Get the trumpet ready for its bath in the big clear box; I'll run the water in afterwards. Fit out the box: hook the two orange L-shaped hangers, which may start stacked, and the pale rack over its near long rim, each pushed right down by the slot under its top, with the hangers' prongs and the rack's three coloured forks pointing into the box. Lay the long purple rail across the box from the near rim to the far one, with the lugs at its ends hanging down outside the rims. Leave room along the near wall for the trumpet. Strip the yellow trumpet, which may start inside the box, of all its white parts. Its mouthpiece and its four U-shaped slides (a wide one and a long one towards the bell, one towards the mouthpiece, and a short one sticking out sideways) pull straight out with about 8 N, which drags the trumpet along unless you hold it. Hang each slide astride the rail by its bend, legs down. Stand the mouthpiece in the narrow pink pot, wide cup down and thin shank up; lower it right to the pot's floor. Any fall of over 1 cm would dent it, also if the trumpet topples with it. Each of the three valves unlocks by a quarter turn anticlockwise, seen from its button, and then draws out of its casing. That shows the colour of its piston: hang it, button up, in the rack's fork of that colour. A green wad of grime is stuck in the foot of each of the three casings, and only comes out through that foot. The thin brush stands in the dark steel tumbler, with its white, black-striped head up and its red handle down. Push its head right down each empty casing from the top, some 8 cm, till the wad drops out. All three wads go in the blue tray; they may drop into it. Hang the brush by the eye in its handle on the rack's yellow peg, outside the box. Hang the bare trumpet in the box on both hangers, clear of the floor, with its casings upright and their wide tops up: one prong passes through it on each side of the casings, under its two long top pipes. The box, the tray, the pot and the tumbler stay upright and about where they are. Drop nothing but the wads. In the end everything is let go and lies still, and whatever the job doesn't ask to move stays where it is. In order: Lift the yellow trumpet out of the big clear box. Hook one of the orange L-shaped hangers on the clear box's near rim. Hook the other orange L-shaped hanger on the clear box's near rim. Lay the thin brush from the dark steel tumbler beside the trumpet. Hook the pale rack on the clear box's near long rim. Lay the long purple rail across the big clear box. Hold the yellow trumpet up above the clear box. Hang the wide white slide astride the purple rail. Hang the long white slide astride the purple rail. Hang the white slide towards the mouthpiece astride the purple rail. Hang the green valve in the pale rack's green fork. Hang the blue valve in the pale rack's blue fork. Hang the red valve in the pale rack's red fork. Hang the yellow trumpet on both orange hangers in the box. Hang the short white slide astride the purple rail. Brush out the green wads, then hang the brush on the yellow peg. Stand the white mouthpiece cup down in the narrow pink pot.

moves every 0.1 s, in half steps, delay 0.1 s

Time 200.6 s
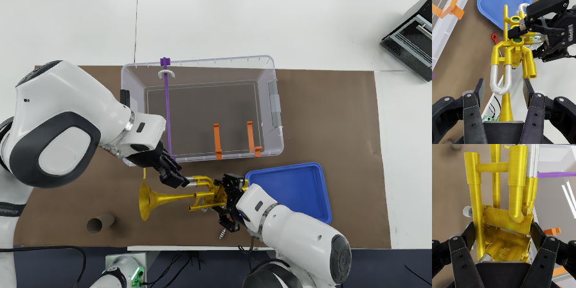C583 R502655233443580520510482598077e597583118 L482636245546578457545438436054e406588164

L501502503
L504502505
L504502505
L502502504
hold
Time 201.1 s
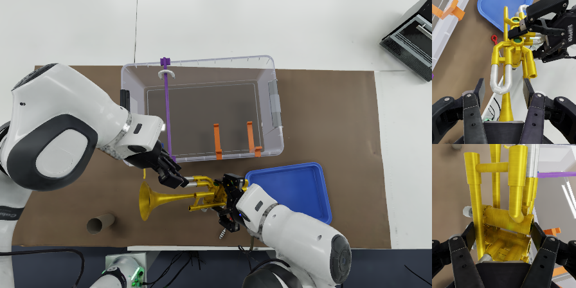C583 R502655233443580520510482598077e597583118 L482636245547577458545438436054e406588163

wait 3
L508510495498498499500
L513518491499496497500
L516524486
L514524485499496497500
L510520485
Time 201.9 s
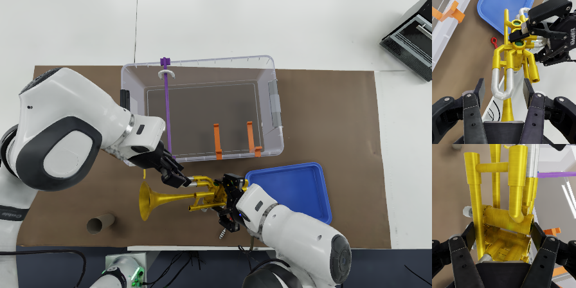C583 R502655233443580520510482598077e597583118 L483638244549576458545437437054e406587162

L509516487
L509514487
L510514488
L511514486
L509510489
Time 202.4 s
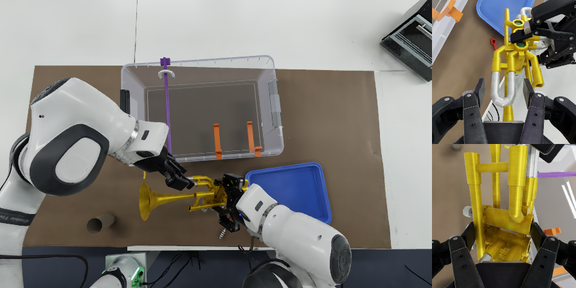C583 R502655233443580520510482598077e597583118 L485642243550576459546436438054e406587160

L505506492
L503500495
L503498495
L502498497
L502498497
L502500497
L504500498
hold
L503500499500500500460
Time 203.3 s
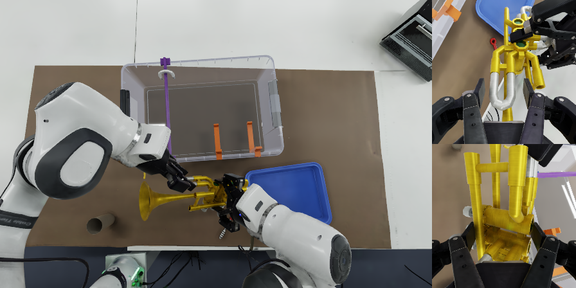C583 R502655233443580520510482598077e597583118 L485643242550576459546436438054e406586159

L503500499500500500460
L500500500500500500460
L500500500500500500462
L501500498500500500465
L501500498500500500465
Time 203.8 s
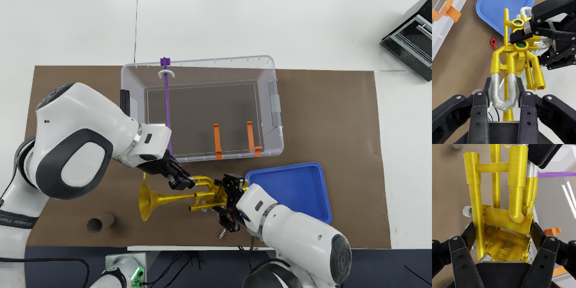C583 R502655233443580520510482598077e597583118 L486643242550576459546437438035e406586159

L501500498500500500465
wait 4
R505504503 L496496500
R509510504498502499490 L490492501
R517514504 L486488500
R521518504496504500490 L480484501
R527524506496506500490 L476482501502500501490
R532528506495506497490 L471480500
R532530506495506497490 L471480500
R536534507495506497490 L467478503
R542538508493508496490 L463474502
R542540508493508496490 L461474501
R543538507495506497490 L461474501
R543538507496504495490 L461476501
R544538505498502496490 L462476499
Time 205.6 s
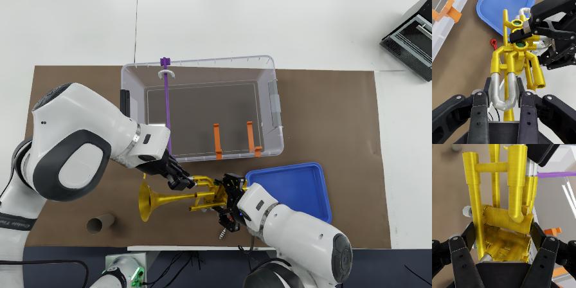C583 R502655233443579520511483598076e597583118 L485642242550577460546437437035e406586158

R546536503499502497490 L461476498
R546536503501500498490 L462476497497502501490
R547536501502498497490 L462478497
R546536499 L462480497
R546536499 L460480496
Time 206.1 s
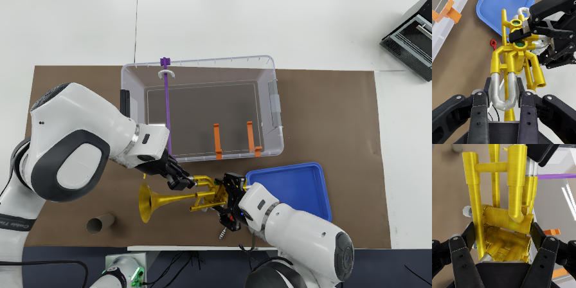C583 R502655233442579520510482598076e597583119 L485641242551576460546437437035e406586158

R542534498 L463482495
R532526495 L470484495
R522516492 L482490498
R513508491 L495496504
R505500492 L501502506
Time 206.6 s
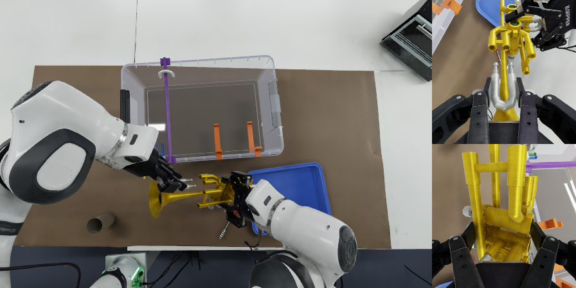C583 R507659234443580519510483598076e598583119 L480639241550576459545436438035e406586157

R500496493 L503504507
R498496496 L503506507
R497498498 L503506507
L503506507
R498502503 L503504507
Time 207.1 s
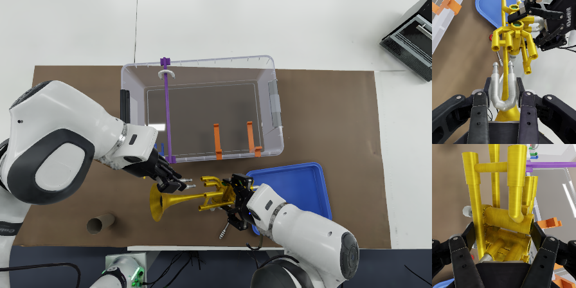C583 R508659233444580521509481598076e598583117 L480638241550576459545436438035e405586157

R498502503 L501504506
R498502503 L501504506
R496502502 L502502504
R496502502
R496502502
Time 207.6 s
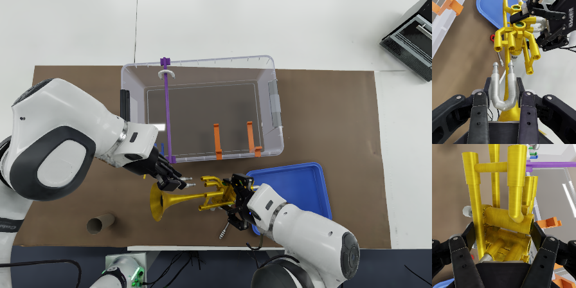C583 R508659233444580521510481598076e598583117 L480639242550576459545436438035e405586158

R496502502
R496502502
R496502502
R498502503
R498502503
R498502503 L486502517507514504490
R498502503 L474502536515528507490
R498502503 L470502554521540509490
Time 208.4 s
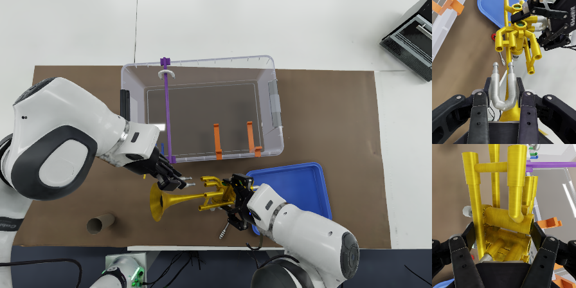C583 R508659233443580521510482598076e598583117 L479639242547578459545439435035e406587159

L471502567522548507490
L476502575522550507490
R497498501 L479504577522552507490
R497496501 L482502576522552507490
R497496501 L486500574522552507490
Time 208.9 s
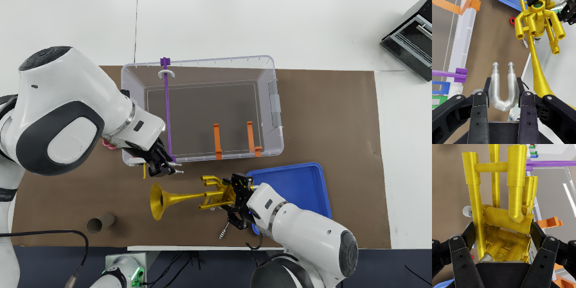C583 R508660233444580520510482598076e598583117 L472641253528587461528453416035e407592171

R497496501 L487500572523552505490
R497496501 L489500572523552505490
L489500572523552505490
L491502570522552507490
L493502569522552507490
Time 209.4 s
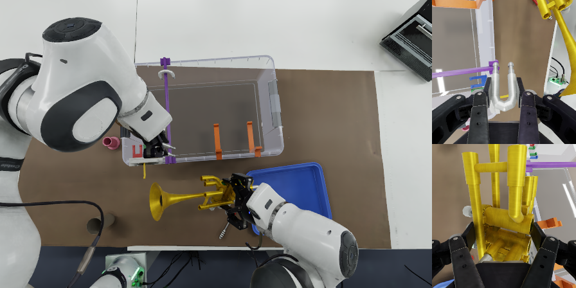C583 R508659233443580521510482598076e598583117 L467642267508595470499470405035e412600184

L495504571522552507490
L498504570523552505490
L498506570523552505490
L499508568523552505490
L501508572525552506490
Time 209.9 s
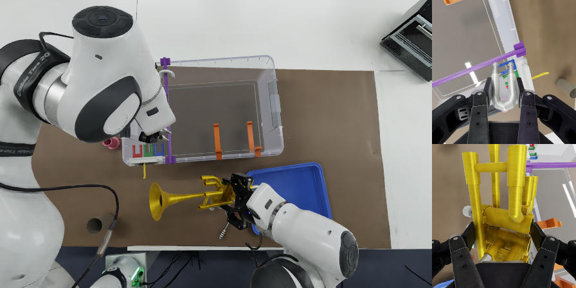C583 R508659233443580521510482598076e598583117 L463645279493598483470482406035e417606190

L503510573525552506490
L504512572526554507490
L504514572526554507490
L502518570526554507490
L498522565525554509490
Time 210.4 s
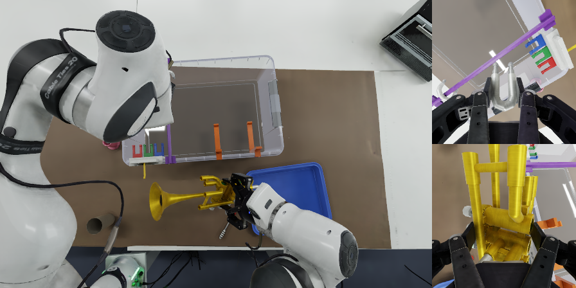C583 R508659233443580521510482598076e598583117 L463647292486599500446492416035e418608191

L494522561526554512490
L489522555526554512490
L485518550526554512490
L482518546526554512490
L479520544526554515490
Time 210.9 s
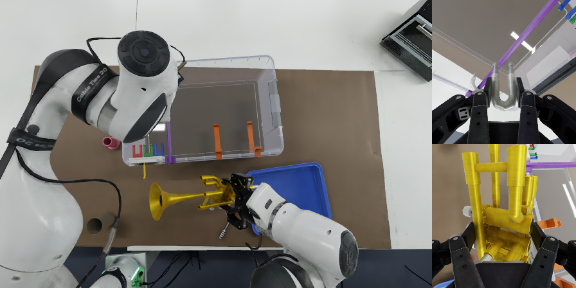C583 R507659233443580521510482598076e598583117 L463653307484596521422501437035e416606190

L480524542526554515490
L480528542526554515490
L480532539526554515490
L480532539526552515490
L478534538525552513490
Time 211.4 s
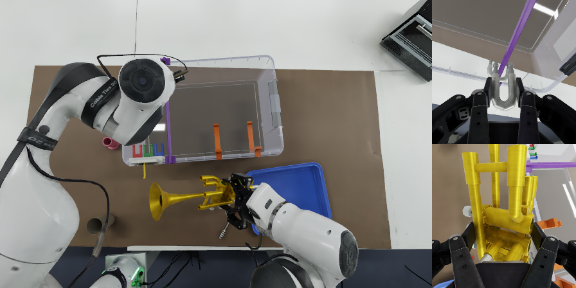C583 R507659233443580521510482598076e598583117 L461658321487590542406503465035e411603188

L478536538525552513490
R504474500490512505490 L483522520518538509490e481478478
R506448502478524508490 L488510500510524507490e489478476
R511426502469536511490 L491498487507512504490
R518416505467540510490 L496488481503506502490
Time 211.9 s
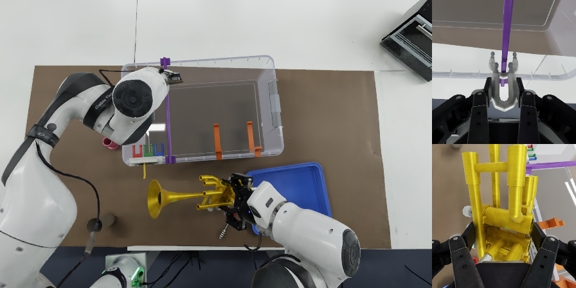C583 R506656233442579518515488598076e598583117 L458665329493584554401500488035e408603188

R524436504476532504490 L497486479
R531446501478530500490 L496486481
R531456496479530499490 L496492481
R532458495479530499490 L496500483
R530466493485524497490 L499506487
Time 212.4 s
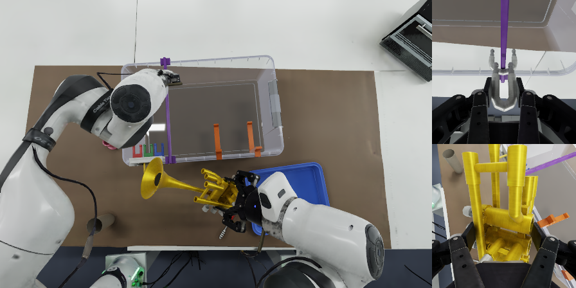C583 R506645234439578515532507594076e598583117 L458663328493583556400499490035e407601186

R531470496486522496490 L502508494
R531476496489520495490 L503508499
R531478496489520495490 L504504505
R531478496489520495490 L504502505
R529478495489520495490 L504500505
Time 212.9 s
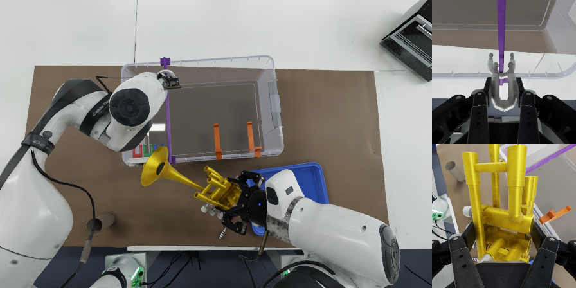C583 R507640234439578514541516590076e598583117 L457664326493583555400499490035e407600185

R529478495489520495490 L504500505
R529482495492516495490 L503500507
R529488495494514494490 L503500507
R528494497497510493490 L503500507
R528498497500510493490 L503500507
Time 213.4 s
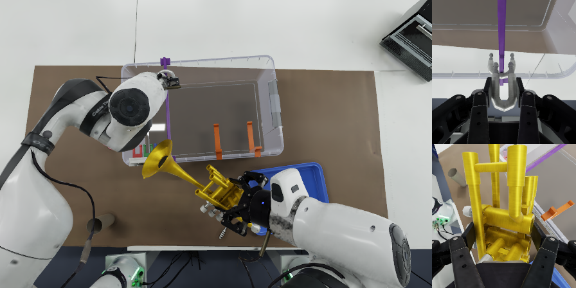C583 R507637234439578512546522586076e597583116 L457664326494583555400499490035e407600185

R527500496500508493490 L503500507
R527500496500508493490 L504500505
R523498494502506494490 L504502505
R516500494500504496490 L502504504
R510502495 L503504502
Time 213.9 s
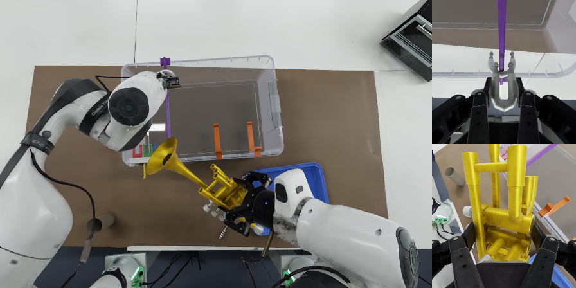C583 R510636234441579514549522585076e597583115 L457663326494583556400499490035e407600185

R505508496 L503502502
R501510498
R500508500
R499504502
R498498503
